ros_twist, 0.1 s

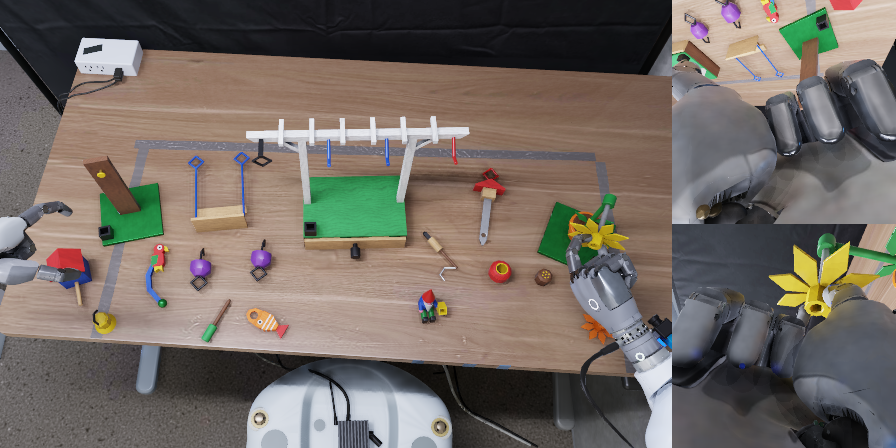R 477 -417 167, 95 -29 -13, -31 -79 -52, 20, tips -44 -152 233, -42 -180 234, -20 -146 137, 1 -146 132, 19 -154 122. L 370 471 279, 16 -51 -85, 93 37 -5, 96, tips -48 118 233, -51 231 232, -8 146 136, 12 148 131, 31 153 121. Camera 26 25 1133, 43 2 -90, 5 -100 0

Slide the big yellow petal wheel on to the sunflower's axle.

right_twist: {linear: {x: 0.000, y: 0.000, z: 0.000}, angular: {x: 0.00, y: 0.00, z: 0.00}}
right_gripper: {position: 0.000}
right_thumb: {thumb_x: 0.000, thumb_y: 0.000, thumb_z: 0.000}
right_index: {index_x: 0.000, index_y: 0.000, index_z: 0.000}
right_middle: {middle_x: 0.000, middle_y: 0.000, middle_z: 0.000}
right_ring: {ring_x: 0.000, ring_y: 0.000, ring_z: 0.000}
right_little: {little_x: 0.000, little_y: 0.000, little_z: 0.000}
left_twist: {linear: {x: 0.000, y: 0.000, z: 0.000}, angular: {x: 0.00, y: 0.00, z: 0.00}}
left_gripper: {position: 0.096}
left_thumb: {thumb_x: 0.000, thumb_y: 0.000, thumb_z: 0.000}
left_index: {index_x: 0.000, index_y: 0.000, index_z: 0.000}
left_middle: {middle_x: 0.000, middle_y: 0.000, middle_z: 0.000}
left_ring: {ring_x: 0.000, ring_y: 0.000, ring_z: 0.000}
left_little: {little_x: 0.000, little_y: 0.000, little_z: 0.000}
